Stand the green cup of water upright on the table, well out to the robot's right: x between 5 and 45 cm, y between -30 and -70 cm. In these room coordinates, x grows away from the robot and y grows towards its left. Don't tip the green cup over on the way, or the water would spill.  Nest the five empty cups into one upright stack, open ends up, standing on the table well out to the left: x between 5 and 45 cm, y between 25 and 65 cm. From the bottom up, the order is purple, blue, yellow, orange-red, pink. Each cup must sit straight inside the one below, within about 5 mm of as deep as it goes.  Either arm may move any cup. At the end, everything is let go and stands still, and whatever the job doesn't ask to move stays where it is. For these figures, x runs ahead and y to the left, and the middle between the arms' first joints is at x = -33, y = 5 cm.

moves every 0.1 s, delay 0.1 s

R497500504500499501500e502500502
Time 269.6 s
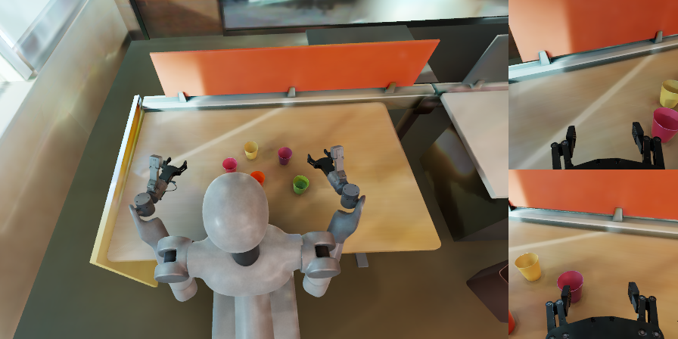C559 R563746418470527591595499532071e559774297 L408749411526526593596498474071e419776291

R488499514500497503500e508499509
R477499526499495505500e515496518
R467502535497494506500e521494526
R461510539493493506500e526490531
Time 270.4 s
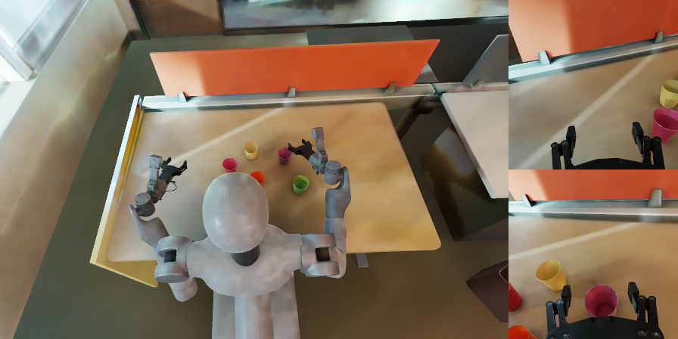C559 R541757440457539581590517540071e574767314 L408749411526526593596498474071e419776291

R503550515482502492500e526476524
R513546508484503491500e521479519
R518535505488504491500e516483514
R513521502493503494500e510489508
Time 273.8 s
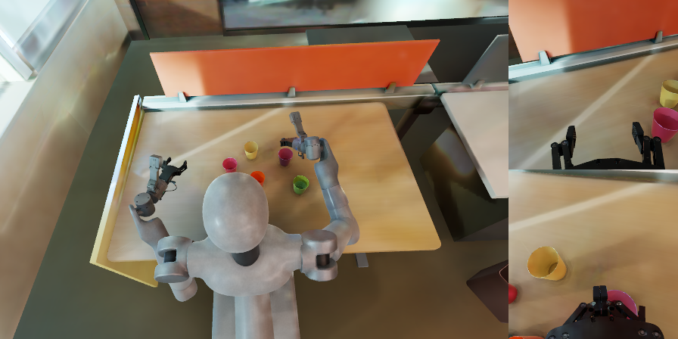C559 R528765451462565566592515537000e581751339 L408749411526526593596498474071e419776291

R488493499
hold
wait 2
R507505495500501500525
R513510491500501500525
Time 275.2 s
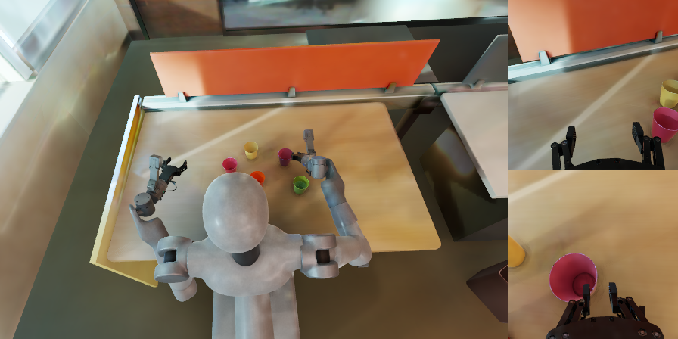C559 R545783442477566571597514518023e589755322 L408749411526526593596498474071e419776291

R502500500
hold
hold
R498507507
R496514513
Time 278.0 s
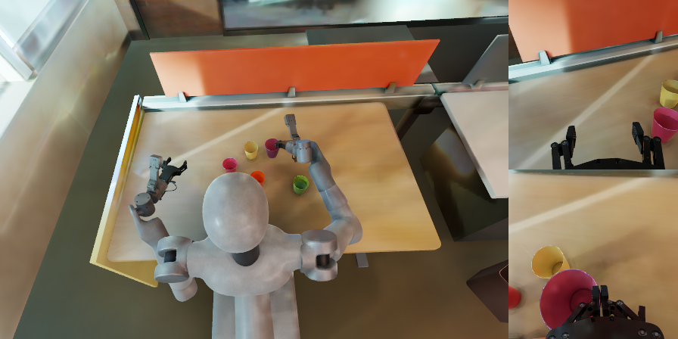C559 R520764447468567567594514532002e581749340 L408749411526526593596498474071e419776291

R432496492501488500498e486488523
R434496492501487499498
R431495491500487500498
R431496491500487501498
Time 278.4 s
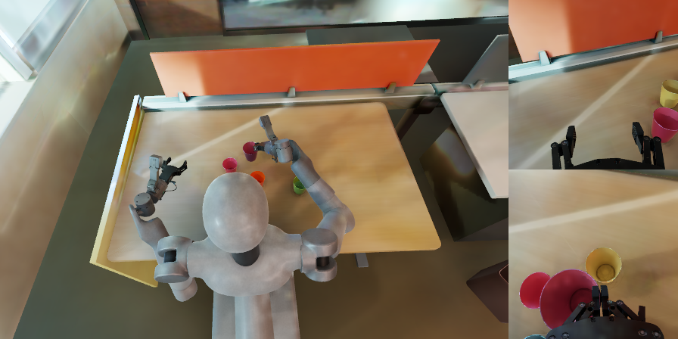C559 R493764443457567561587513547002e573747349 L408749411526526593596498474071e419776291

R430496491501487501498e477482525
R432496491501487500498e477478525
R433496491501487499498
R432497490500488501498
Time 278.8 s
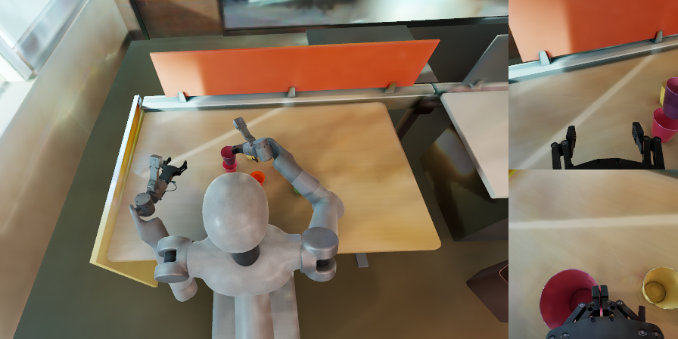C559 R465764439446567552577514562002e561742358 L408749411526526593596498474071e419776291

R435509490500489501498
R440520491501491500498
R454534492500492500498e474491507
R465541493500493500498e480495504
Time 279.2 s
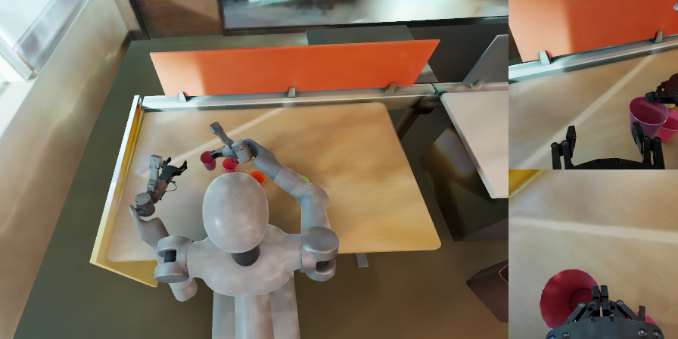C559 R440770435439566543567515573002e547738362 L408749411526526593596498474071e419776291

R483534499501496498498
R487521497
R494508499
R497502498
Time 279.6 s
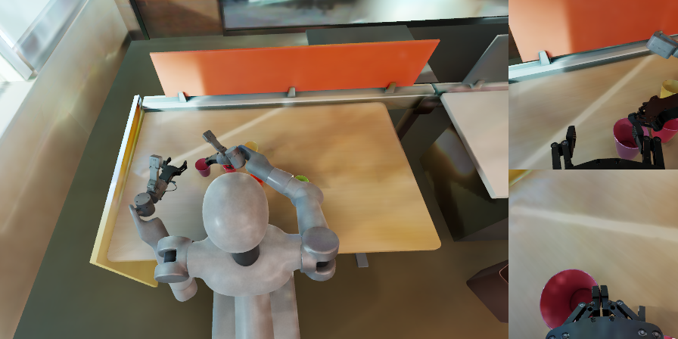C559 R433781434437566541564513576002e541737363 L408749411526526593596498474071e419776291

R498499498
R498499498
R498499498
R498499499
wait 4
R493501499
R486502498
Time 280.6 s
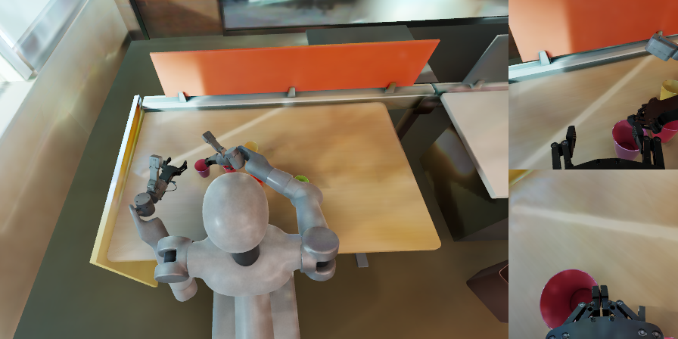C559 R431782434437566541563514576002e540737363 L408749411526526593596498474071e419776291

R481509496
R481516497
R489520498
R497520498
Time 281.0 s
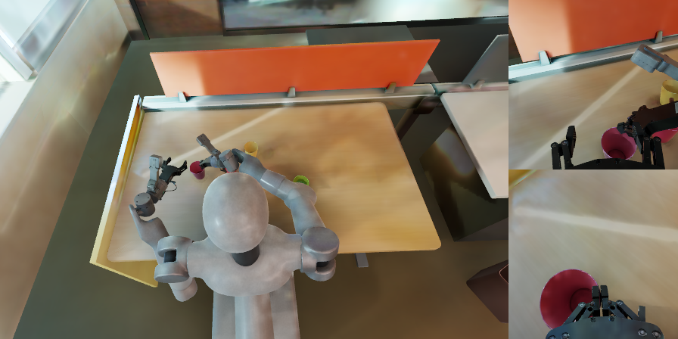C559 R424786432437566541563513576002e534738362 L408749411526526593596498474071e419776291

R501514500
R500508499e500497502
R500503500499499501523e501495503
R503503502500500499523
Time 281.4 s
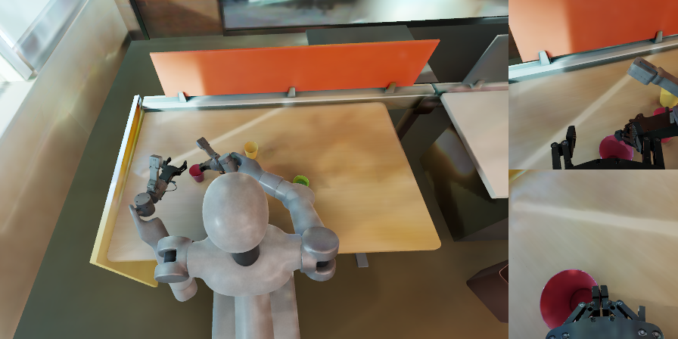C559 R423791431436566540562515577004e533738361 L408749411526526593596498474071e419776291

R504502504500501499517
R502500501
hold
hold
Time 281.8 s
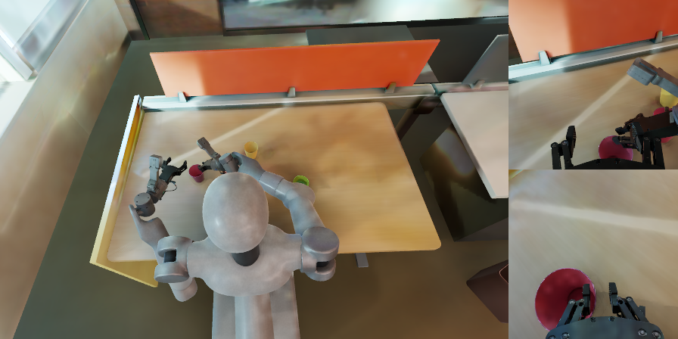C559 R424791432436566540563514577023e533738362 L408749411526526593596498474071e419776291

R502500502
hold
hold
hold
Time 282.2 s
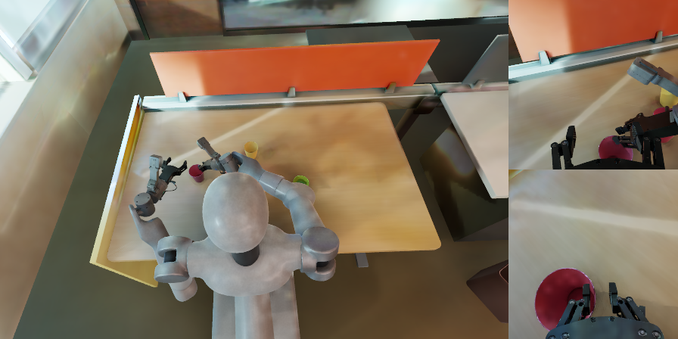C559 R424791432437566540563514577023e533737362 L408749411526526593596498474071e419776291

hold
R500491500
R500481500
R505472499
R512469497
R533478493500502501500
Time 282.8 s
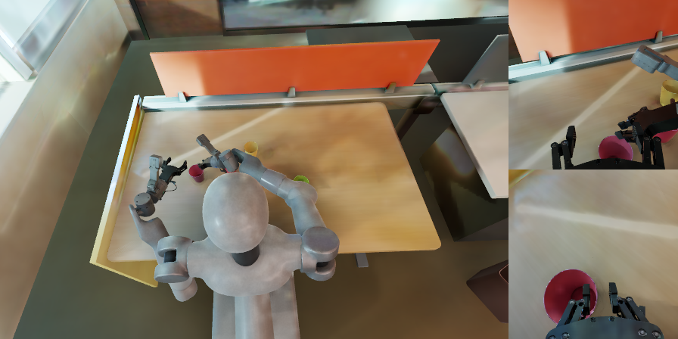C559 R426784431437567539563514576023e538737363 L408749411526526593596498474071e419776291

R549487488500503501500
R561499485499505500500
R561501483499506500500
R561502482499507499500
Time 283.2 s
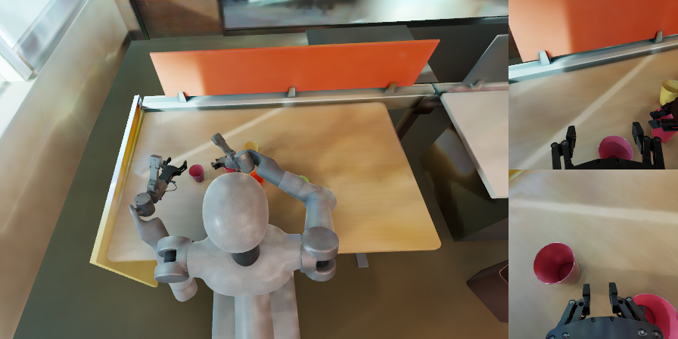C559 R443779428439567543566514573023e554740361 L408749411526526593596498474071e419776291

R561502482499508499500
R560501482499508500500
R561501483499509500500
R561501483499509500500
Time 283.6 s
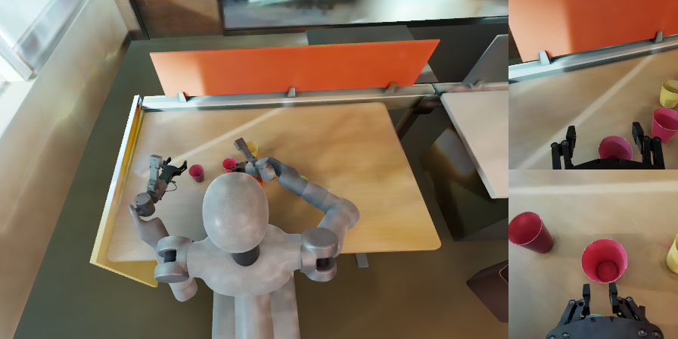C559 R472779421446568549576514564023e577743348 L408749411526526593596498474071e419776291

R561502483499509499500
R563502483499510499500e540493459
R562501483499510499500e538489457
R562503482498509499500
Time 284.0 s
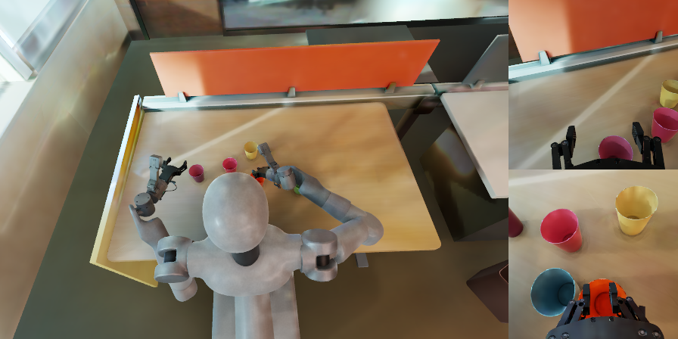C559 R498779415453569555584514553023e595740334 L408749411526526593596498474071e419776291

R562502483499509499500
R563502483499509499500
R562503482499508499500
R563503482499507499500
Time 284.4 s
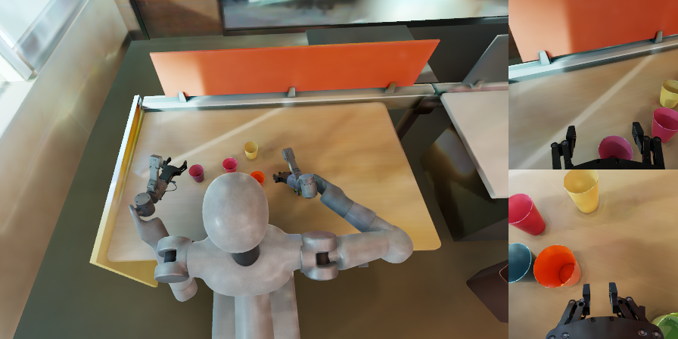C559 R523779409461570560590515541023e610726317 L408749411526526593596498474071e419776291

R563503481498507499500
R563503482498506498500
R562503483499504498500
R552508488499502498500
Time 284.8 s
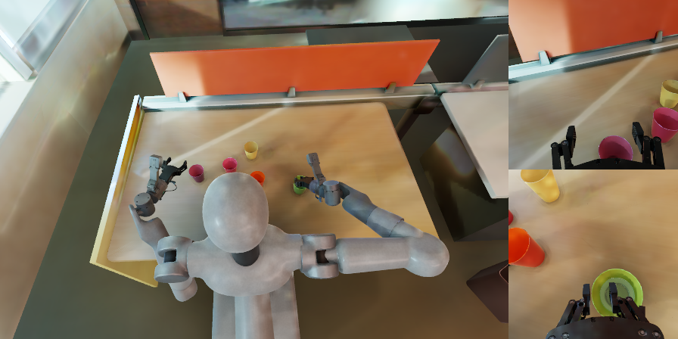C559 R548778403466570563593515533023e616700303 L408749411526526593596498474071e419776291

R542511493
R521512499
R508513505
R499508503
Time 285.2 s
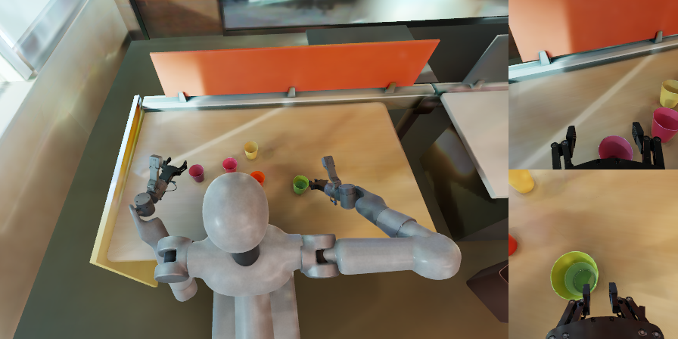C559 R562782401469571563594514532023e615689300 L408749411526526593596498474071e419776291

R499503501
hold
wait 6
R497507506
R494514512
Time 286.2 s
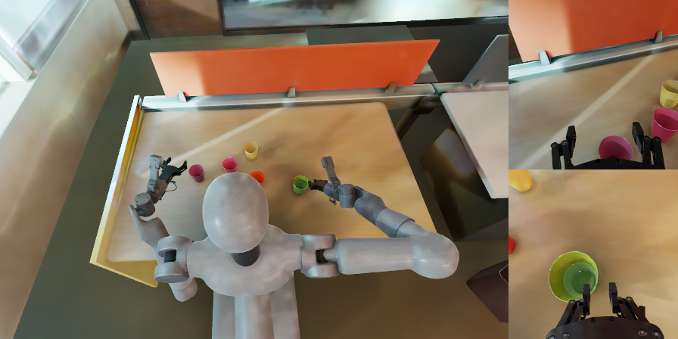C559 R562784402468571563594514532023e615693301 L408749411526526593596498474071e419776291

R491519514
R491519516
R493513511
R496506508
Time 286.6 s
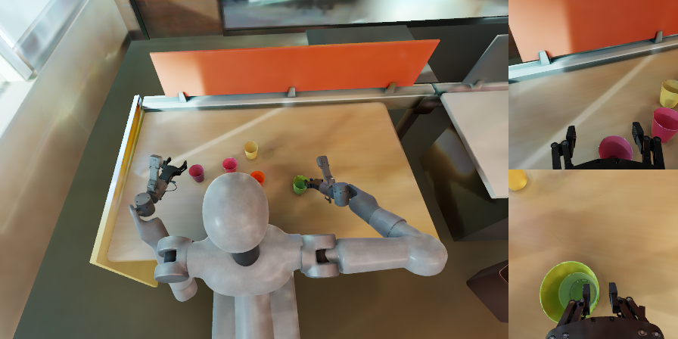C559 R559791408468571562594514532023e616705305 L408749411526526593596498474071e419776291

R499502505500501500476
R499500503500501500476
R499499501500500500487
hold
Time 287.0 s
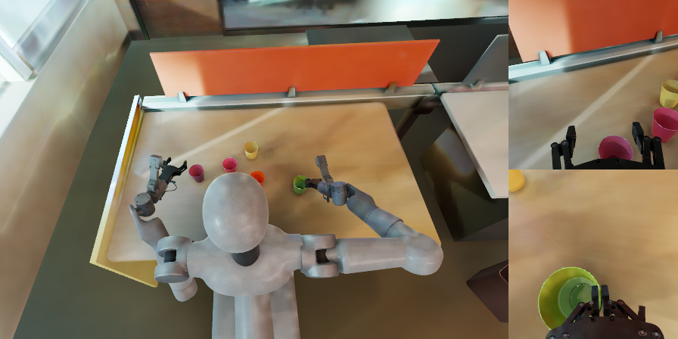C559 R558792409469571562594514531004e616708306 L408749411526526593596498474071e419776291

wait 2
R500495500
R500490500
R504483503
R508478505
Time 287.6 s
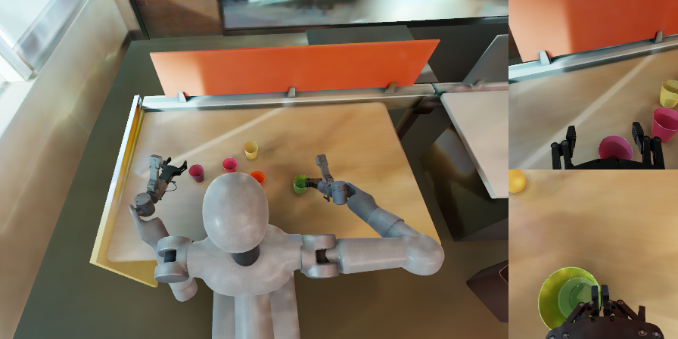C559 R558791409468572562594514531004e616707305 L408749411526526593596498474071e419776291

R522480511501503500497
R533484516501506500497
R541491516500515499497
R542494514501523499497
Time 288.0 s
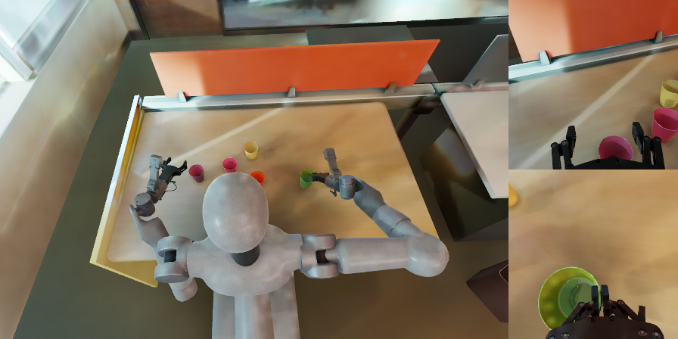C559 R568784414473571564596515524004e616702304 L408749411526526593596498474071e419776291

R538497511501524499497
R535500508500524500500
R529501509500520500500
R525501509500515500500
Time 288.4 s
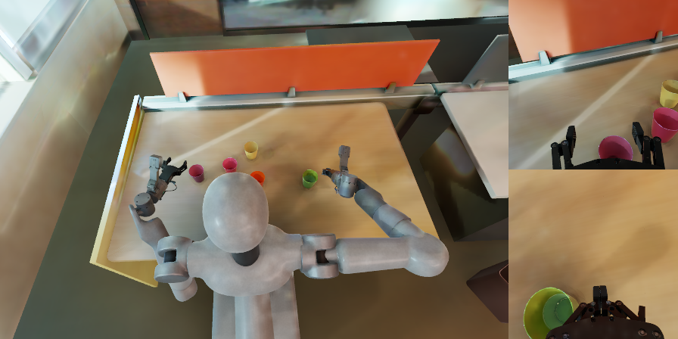C559 R584783419498571570598514489000e616703304 L408749411526526593596498474071e419776291

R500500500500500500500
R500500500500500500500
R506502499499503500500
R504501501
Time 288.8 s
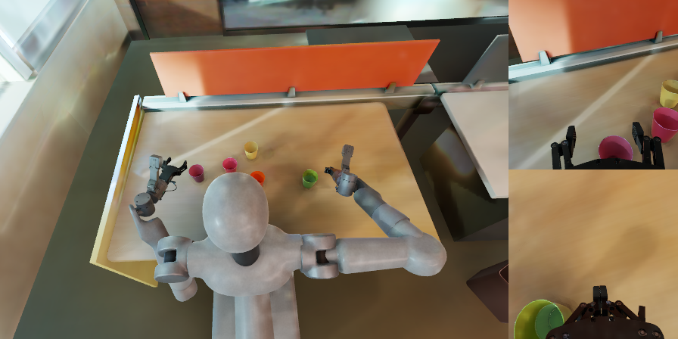C559 R587783420503571570597514482000e616704305 L408749411526526593596498474071e419776291

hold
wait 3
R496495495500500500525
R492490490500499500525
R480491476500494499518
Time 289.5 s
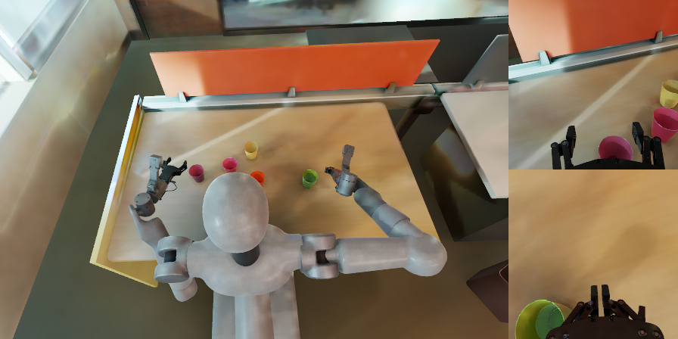C559 R587781419503571570597515482013e616703304 L408749411526526593596498474071e419776291

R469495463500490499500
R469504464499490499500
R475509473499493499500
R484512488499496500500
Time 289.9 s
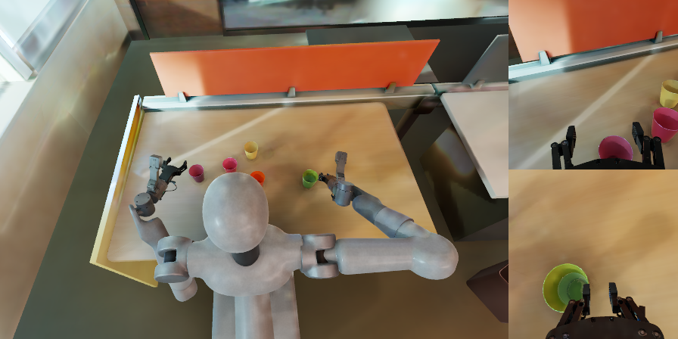C559 R576779408495570571599514493023e616693301 L408749411526526593596498474071e419776291

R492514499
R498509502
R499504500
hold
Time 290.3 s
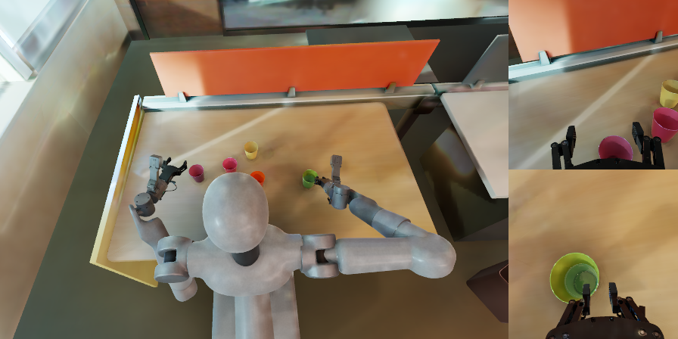C559 R572783406493571570599514496023e616696302 L408749411526526593596498474071e419776291

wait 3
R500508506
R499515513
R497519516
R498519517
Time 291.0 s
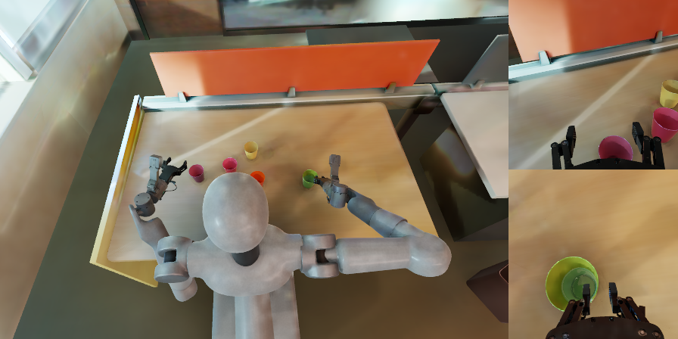C559 R572787410493571570599513496023e616702304 L408749411526526593596498474071e419776291

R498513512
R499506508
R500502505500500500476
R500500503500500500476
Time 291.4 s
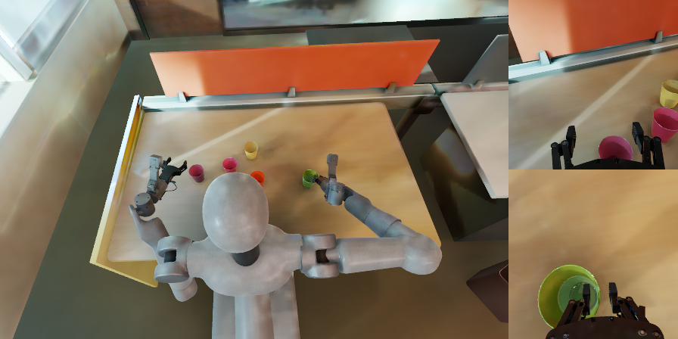C559 R572792414493571570599514496018e616710306 L408749411526526593596498474071e419776291

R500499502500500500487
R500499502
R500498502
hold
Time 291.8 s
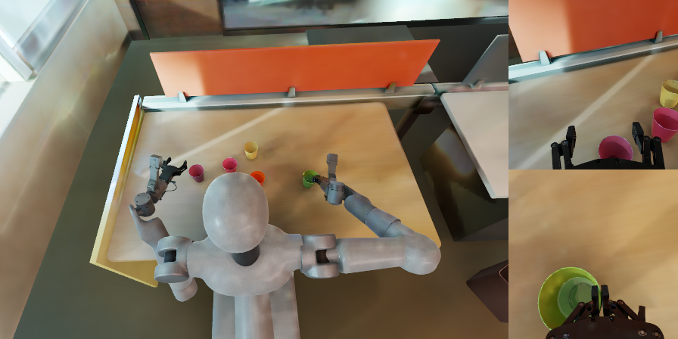C559 R572792414493572569599514496004e616710306 L408749411526526593596498474071e419776291

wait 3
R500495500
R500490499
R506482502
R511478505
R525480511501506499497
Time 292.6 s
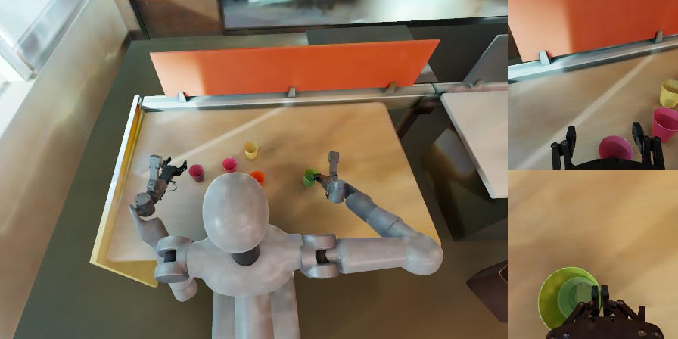C559 R573788415493572569599514495004e616708306 L408749411526526593596498474071e419776291

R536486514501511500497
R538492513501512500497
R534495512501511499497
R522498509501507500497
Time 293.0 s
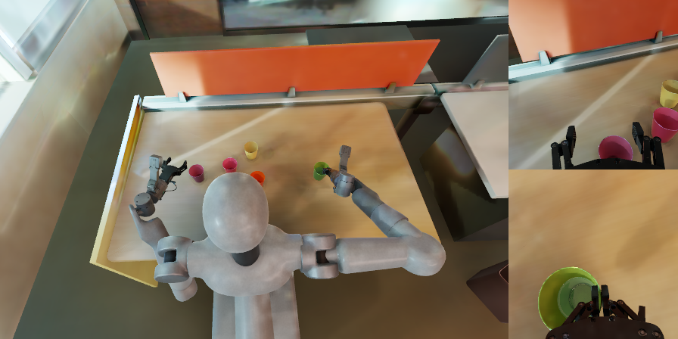C559 R586783420503571570597514482004e616705305 L408749411526526593596498474071e419776291

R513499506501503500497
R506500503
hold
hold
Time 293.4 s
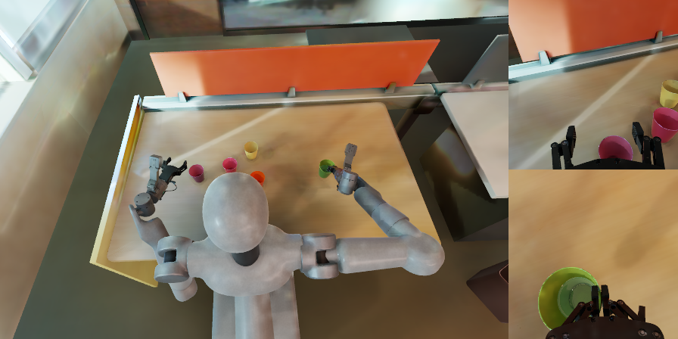C559 R591783422507571570596514477004e616706306 L408749411526526593596498474071e419776291

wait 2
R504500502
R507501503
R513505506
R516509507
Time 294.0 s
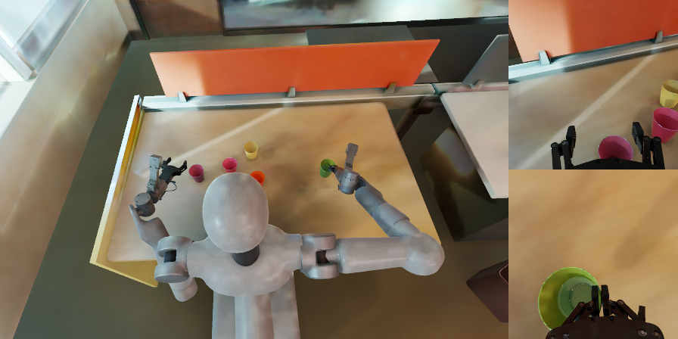C559 R592783422507571570596514477004e616706306 L408749411526526593596498474071e419776291

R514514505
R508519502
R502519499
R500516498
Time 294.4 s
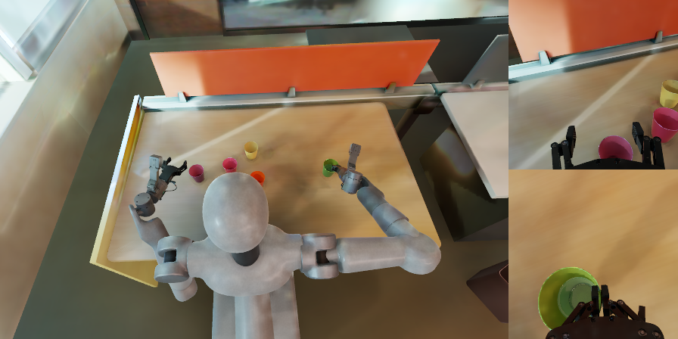C559 R597788425507570571596514477004e616710307 L408749411526526593596498474071e419776291

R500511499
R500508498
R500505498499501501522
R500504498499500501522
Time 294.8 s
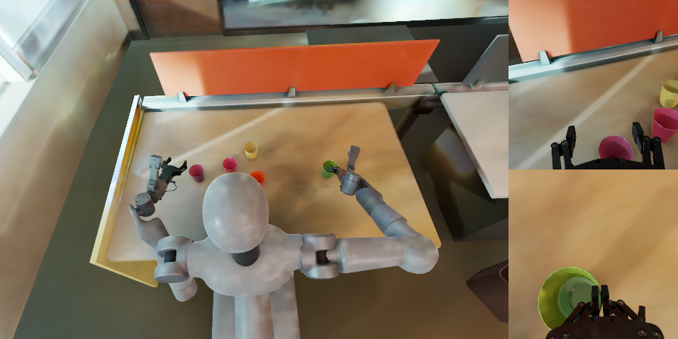C559 R597791425506571571596514477006e615712308 L408749411526526593596498474071e419776291

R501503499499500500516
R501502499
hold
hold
